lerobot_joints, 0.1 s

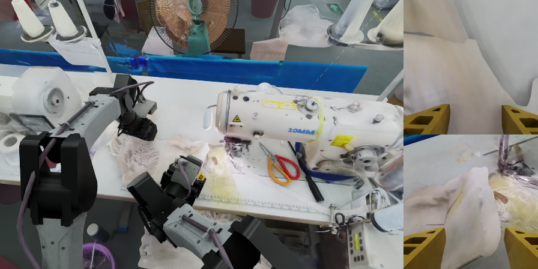R joints 53 124 73 0 58 54, 397 63 69, 88 -24 -41, -32 -94 -14, 49. L joints 4 138 117 -52 8 16, 534 245 40, 29 -11 -95, -23 -97 4, 42. Camera 94 -8 670, 59 7 -80, 13 -99 0
{"right_j1.pos": 52.7, "right_j2.pos": 123.8, "right_j3.pos": 73.3, "right_j4.pos": 0.0, "right_j5.pos": 57.8, "right_j6.pos": 54.2, "right_grip.pos": 52, "left_j1.pos": 3.8, "left_j2.pos": 138.2, "left_j3.pos": 116.9, "left_j4.pos": -52.5, "left_j5.pos": 7.8, "left_j6.pos": 15.6, "left_grip.pos": 45}

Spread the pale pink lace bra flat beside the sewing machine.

{"right_j1.pos": 52.6, "right_j2.pos": 123.8, "right_j3.pos": 73.2, "right_j4.pos": 0.1, "right_j5.pos": 57.8, "right_j6.pos": 54.2, "right_grip.pos": 54, "left_j1.pos": 4.4, "left_j2.pos": 138.3, "left_j3.pos": 116.9, "left_j4.pos": -52.1, "left_j5.pos": 5.8, "left_j6.pos": 15.8, "left_grip.pos": 45}
